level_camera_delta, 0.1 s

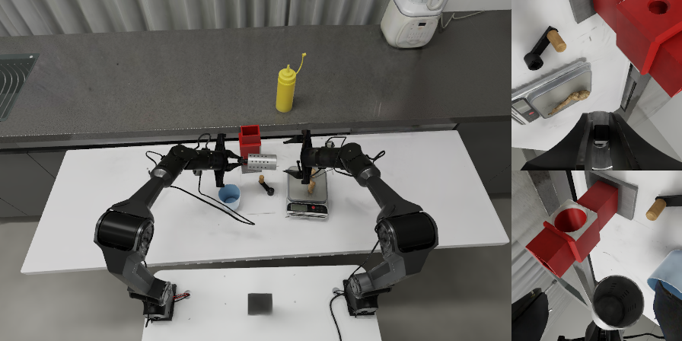R 94 786 537, -71 57 41, 2 60 -80, 80. L -60 799 531, 69 62 38, 4 -55 83, 11. Camera 983, -1 85 53, 100 1 0

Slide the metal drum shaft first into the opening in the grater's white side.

R500506500498500500501 L502492504499496495489
